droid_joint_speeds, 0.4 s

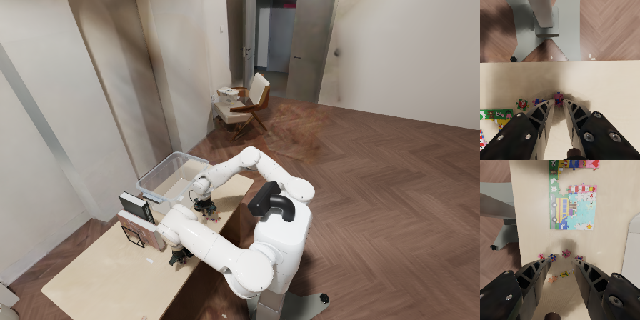R joints 9 -69 -43 -69 45 27 52, 491 -134 72, 0 0 -100, 100 8 0, 39. L joints -19 -85 74 -82 -5 -26 -19, 433 140 15, 0 2 -100, -8 100 2, 13. Camera -158 501 1169, 43 -67 -61, -84 -54 0

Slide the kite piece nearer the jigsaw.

[0.00, 0.00, 0.00, 0.00, 0.00, 0.00, 0.00, 0.53, 0.01, 0.00, 0.00, 0.01, 0.00, -0.01, 0.00, 0.67]
